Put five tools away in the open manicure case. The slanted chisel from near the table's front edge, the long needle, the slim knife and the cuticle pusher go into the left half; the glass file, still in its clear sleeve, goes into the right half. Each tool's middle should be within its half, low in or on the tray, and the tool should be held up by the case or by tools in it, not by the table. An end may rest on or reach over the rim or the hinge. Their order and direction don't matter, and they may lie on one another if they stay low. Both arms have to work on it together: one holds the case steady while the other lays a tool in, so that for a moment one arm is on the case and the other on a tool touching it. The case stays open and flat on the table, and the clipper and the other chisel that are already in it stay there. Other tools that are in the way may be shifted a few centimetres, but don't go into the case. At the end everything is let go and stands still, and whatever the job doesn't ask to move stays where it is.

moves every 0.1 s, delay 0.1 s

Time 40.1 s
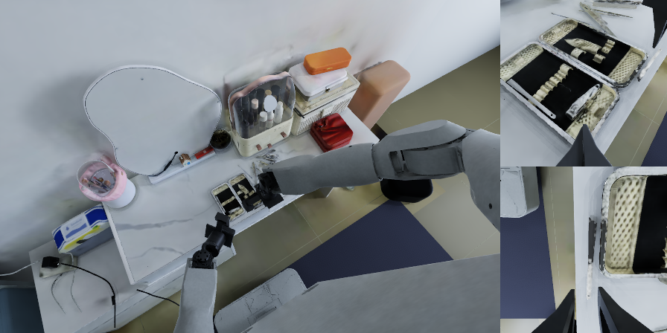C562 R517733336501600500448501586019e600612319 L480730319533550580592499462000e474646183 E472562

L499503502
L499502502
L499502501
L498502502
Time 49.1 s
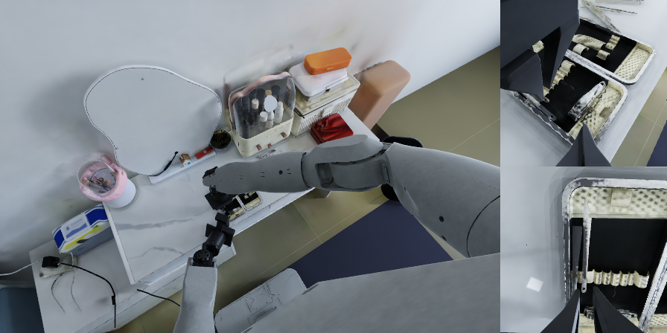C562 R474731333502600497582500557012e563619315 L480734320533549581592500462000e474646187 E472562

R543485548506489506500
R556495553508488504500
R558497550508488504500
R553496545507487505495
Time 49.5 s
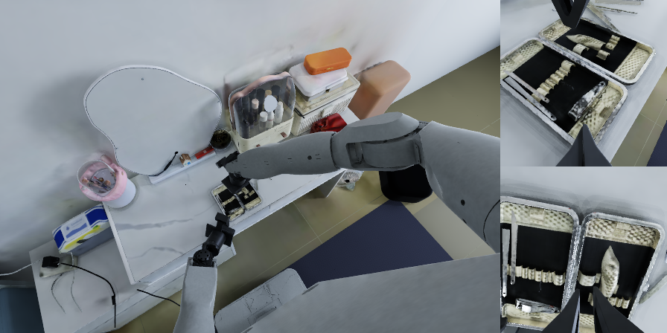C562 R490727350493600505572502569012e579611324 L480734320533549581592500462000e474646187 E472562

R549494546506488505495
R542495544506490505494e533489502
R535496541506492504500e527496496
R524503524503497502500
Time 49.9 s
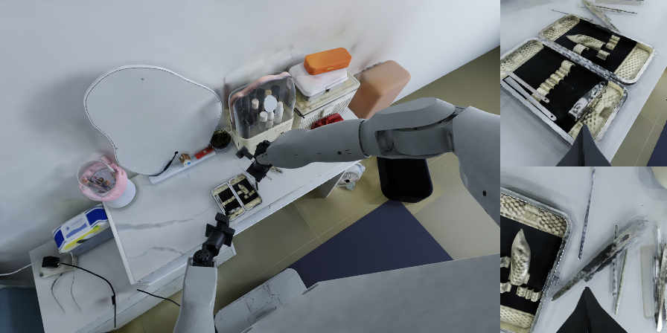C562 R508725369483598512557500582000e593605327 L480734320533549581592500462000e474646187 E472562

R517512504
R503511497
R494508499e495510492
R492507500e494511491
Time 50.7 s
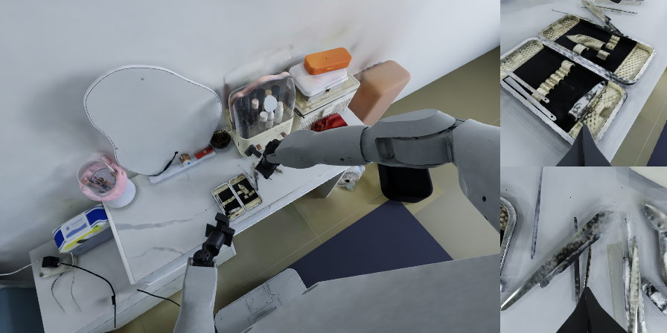C562 R514735370485598511557500582000e593610323 L480734320533549581592500462000e474646187 E472562

R495500501
R495498502
R496497501e501502497
R496497501e501502497
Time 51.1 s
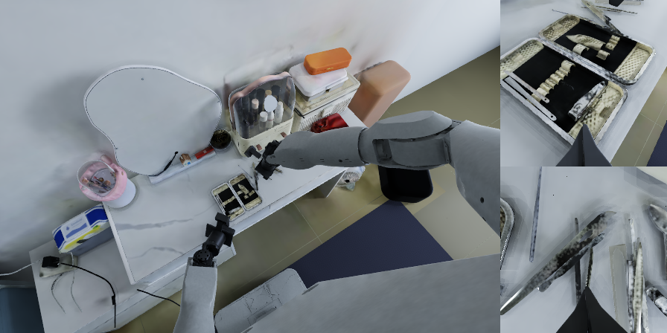C562 R513735370484598512557499582000e592610323 L480734320533549581592500462000e474646187 E472562

R497498499
R498498499
R497496501
R498497501
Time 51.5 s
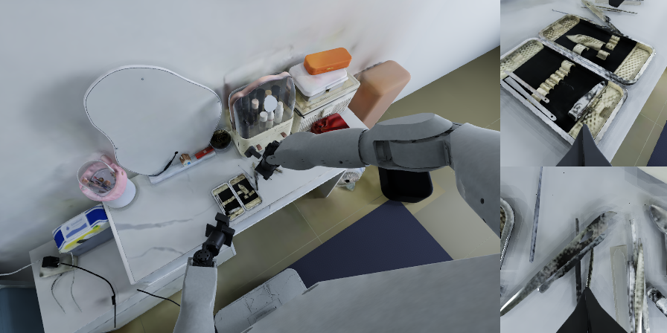C562 R513736370484598511557500582000e593611322 L480734320533549581592500462000e474646187 E472562

R499498501
R500498501
R500499501
hold
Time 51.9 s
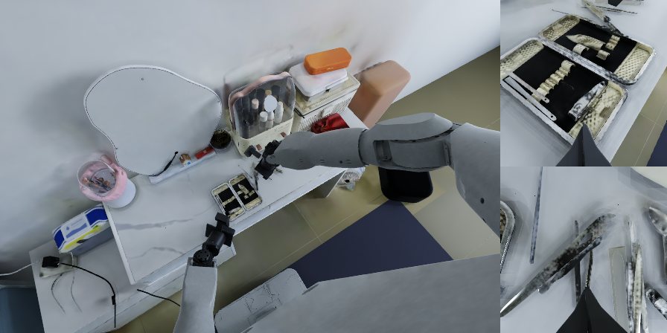C562 R513735370484598511557500582000e592611322 L480734320533549581592500462000e474646187 E472562

R497500499
R494501497
R493502496500499500500
R495503497
R499504499
R501504500
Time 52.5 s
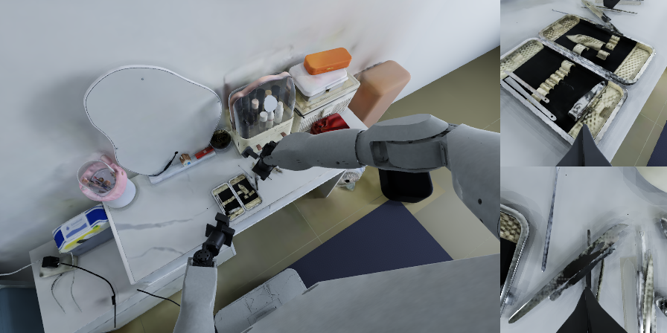C562 R510736369483598511557500582000e591612322 L480734320533549581592500462000e474646187 E472562

R501504499
R501504498
R500505498
R500505499
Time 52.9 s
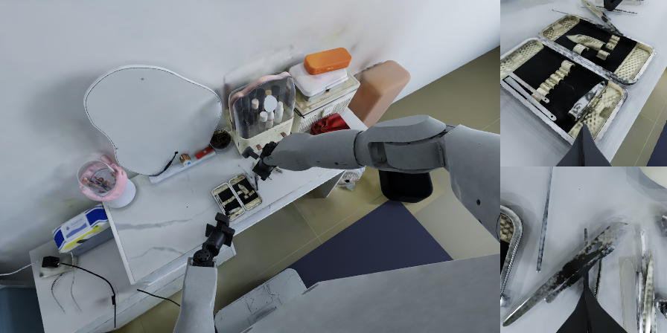C562 R511737370484598511557500582000e590612322 L480734320533549581592500462000e474646187 E472562

R500500500
R500500500
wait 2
R502503498
R503505497
R505504495
R506504492
R507504488
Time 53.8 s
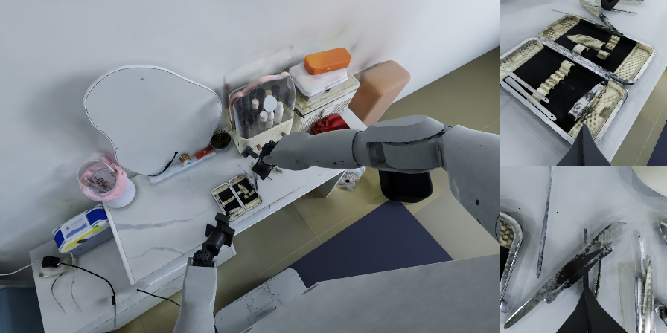C562 R510737370483598511557500582000e589612322 L480734320533549581592500462000e474646187 E472562

R507505485
R508505485
R509504485
R510504485
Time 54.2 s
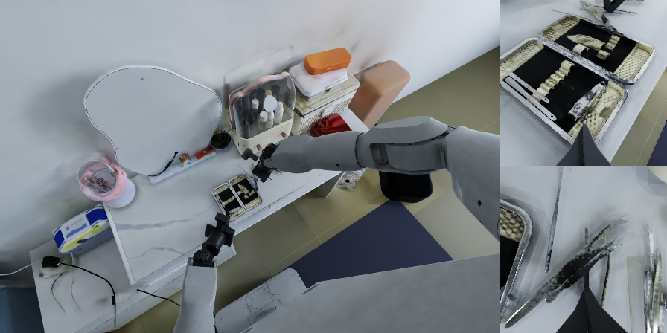C562 R510737367482598513556499583000e592612321 L480734320533549581592500462000e474646187 E472562

R510505485
R509504486
R509504487
R509498490
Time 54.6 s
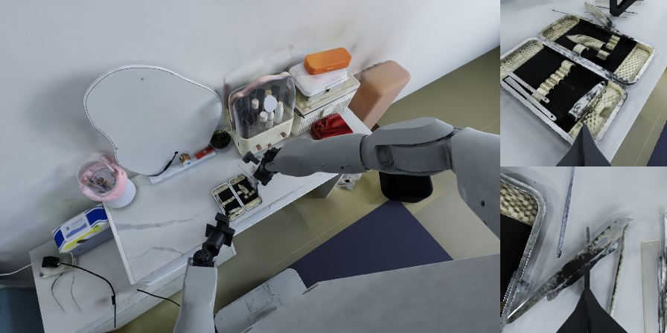C562 R511737363482598512556500583000e595612320 L480734320533549581592500462000e474646187 E472562

R507492493
R505484498498501498521
R502477503498501497521
R498481505498500496516
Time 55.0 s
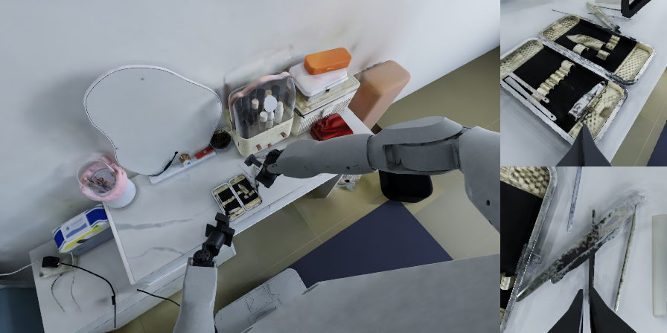C562 R514735360485599509556501583012e597611321 L480734320533549581592500462000e474646187 E472562

R495487509498500496500
R496497507499500497500
R496504503
R496508500
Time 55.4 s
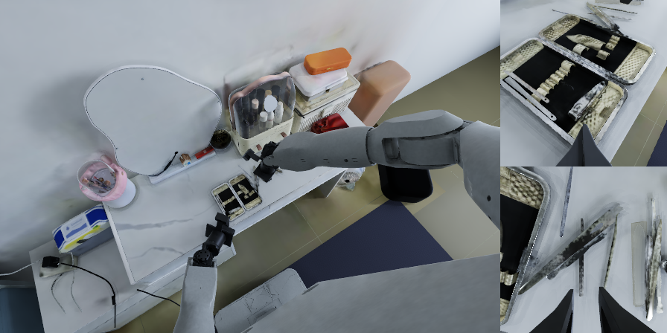C562 R513730363490599508556499583021e596609322 L480734320533549581592500462000e474646187 E472562

R500510498
R501509498
R500508499
R499505500
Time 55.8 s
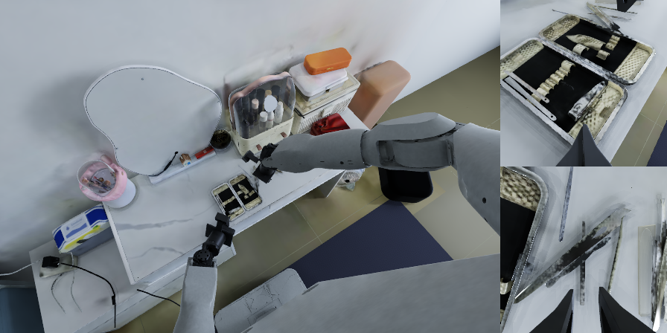C562 R513734363491599507556499583021e594611322 L480734320533549581592500462000e474646187 E472562

R499503499
R499501499
hold
hold
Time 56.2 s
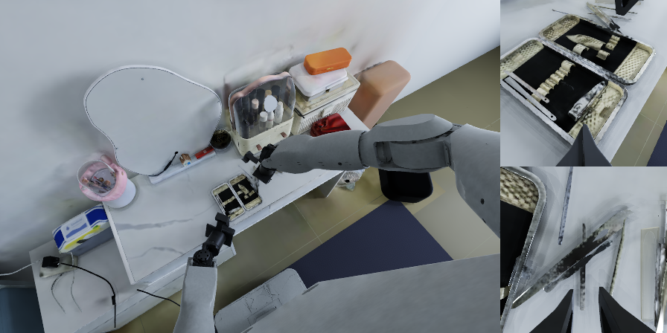C562 R513735363490599507556500583021e594612321 L480734320533549581592500462000e474646187 E472562

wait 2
R500496499
R500492499
R496487496502512502479
R493483493505523505479
R492491484507529507493
R499503480504520504500
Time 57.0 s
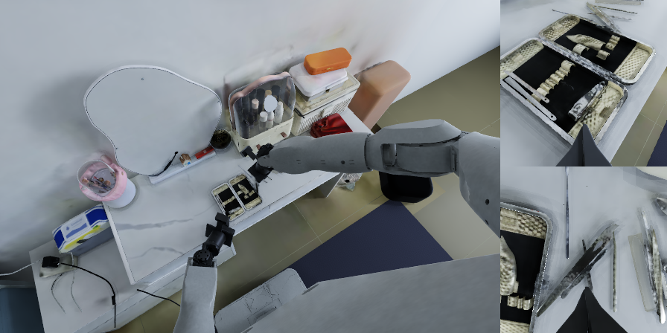C562 R507727364486597520577498564000e597615317 L480734320533549581592500462000e474646187 E472562

R497507474504525505500
R495505486505522504500
R491506488502513504500
R494509491500504502500e493503498
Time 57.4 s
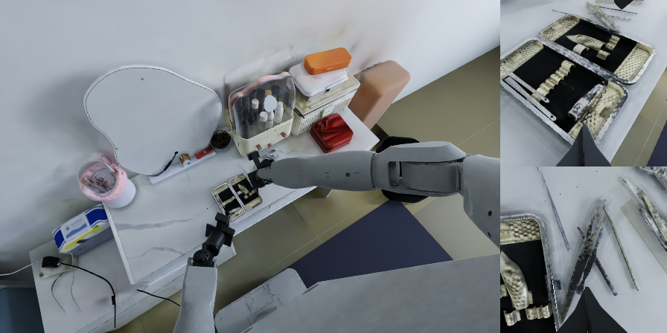C562 R507731356488596527591500542000e600620310 L480734320533549581592500462000e474646187 E472562

R497508498e494500501
R500504506
R501503506
R500501505
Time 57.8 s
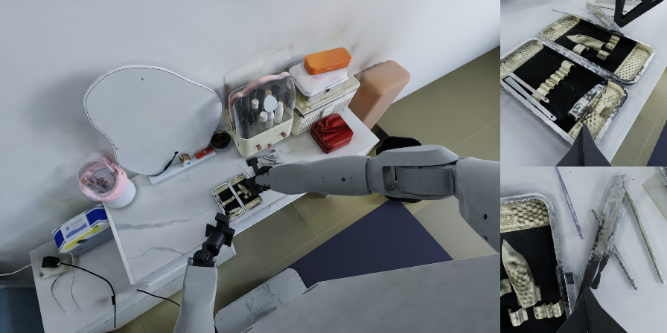C562 R507735355488595527591500541000e598622309 L480734320533549581592500462000e474646187 E472562

R498500502
R498499501
R498499502
R499498502
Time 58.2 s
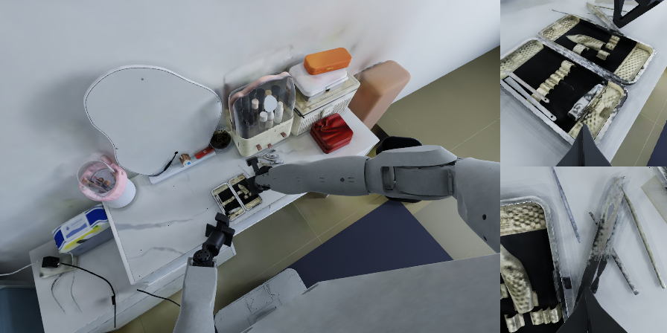C562 R507736355488595527591500540000e597622309 L480734320533549581592500462000e474646187 E472562

R499498502
R499497502
R499497502
R500498502
R500499502
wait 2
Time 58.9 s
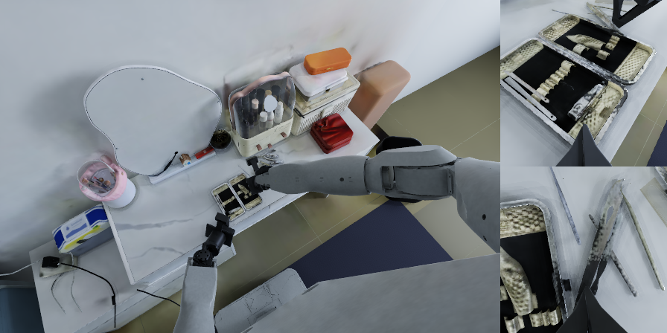C562 R507735355488595527591500540000e597622309 L480734320533549581592500462000e474646187 E472562

hold
R499500501
R498502503
R498503503
R498502501
R498502499
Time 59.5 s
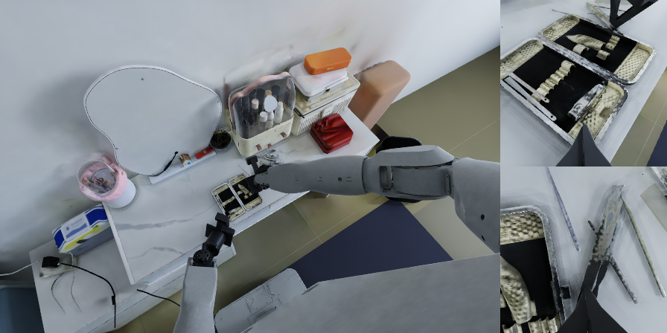C562 R506736357488595528592500540000e596622309 L480734320533549581592500462000e474646187 E472562

R499503499
R500504499
R501505498
R500500500
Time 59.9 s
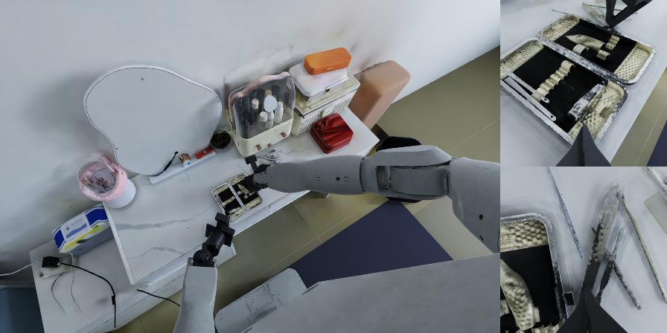C562 R505736358487595528592501540000e595622309 L480734320533549581592500462000e474646187 E472562

R500500500
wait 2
R502501499
R501501498
R501502498
R501503497
R499503500
R497503502
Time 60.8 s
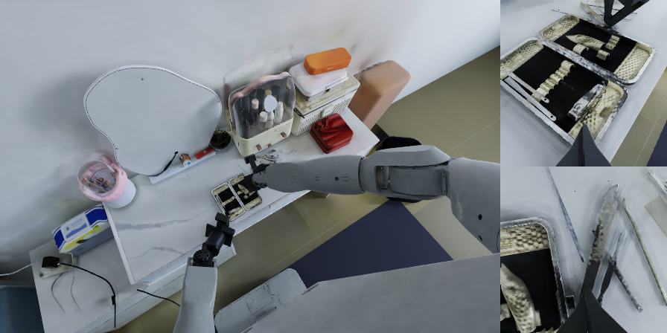C562 R504736359487595529592500540000e593622309 L480734320533549581592500462000e474646187 E472562

R496503504
R495503505
R495502506
R495502506
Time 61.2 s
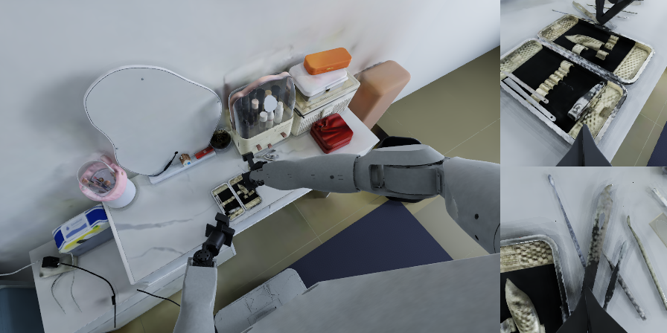C562 R502736361487595529592501540000e591623310 L480734320533549581592500462000e474646187 E472562

R496503505
R495503506
R496502505
R497502504
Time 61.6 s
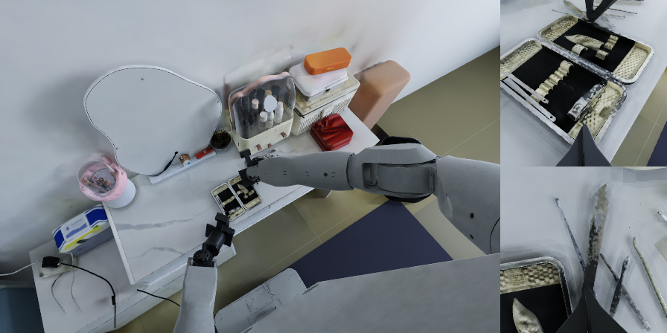C562 R499736365487595529592501540000e587623311 L480734320533549581592500462000e474646187 E472562

R500497500
R501491499
R509484494497507499520
R515479492494513499520
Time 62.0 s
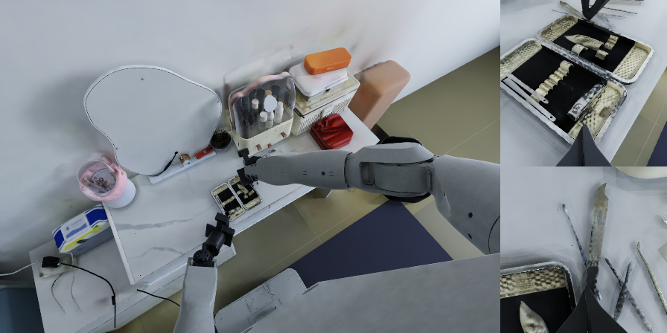C562 R498734364489596527593501537005e587623311 L480734320533549581592500462000e474646187 E472562

R523485489491519498515
R528494485488523497500
R520504486492516497500
R512510491496508498500
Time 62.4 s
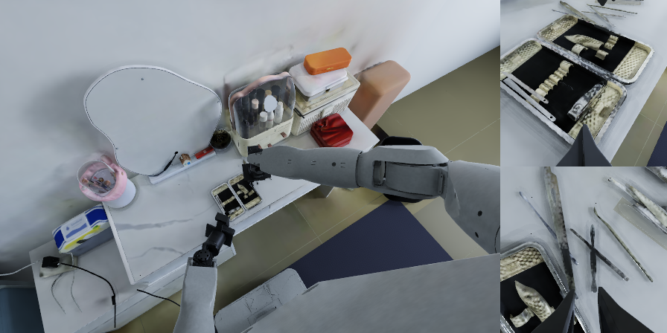C562 R507729360498599516600500510019e592623309 L480734320533549581592500462000e474646187 E472562

R504511495498503500500
R500510497e495496505
R498506500e495495507
R500503504
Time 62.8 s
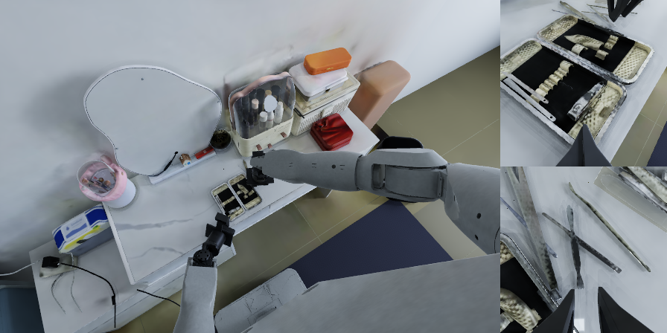C562 R509736356500599513600499508019e591624308 L480734320533549581592500462000e474646187 E472562

R499499508
R498499504
R497499500
R498499500e499496504
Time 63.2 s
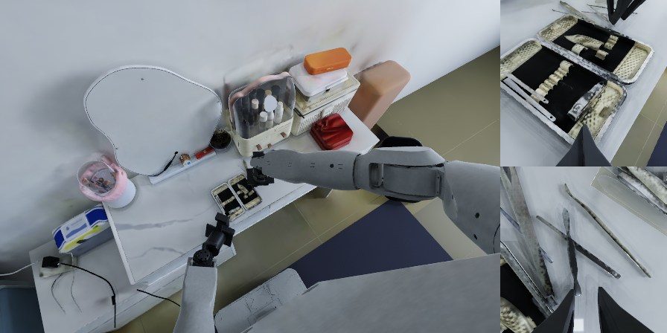C562 R509736358499599514600500508019e590623309 L480734320533549581592500462000e474646187 E472562

Re499496504
R499497503
R499497502
hold
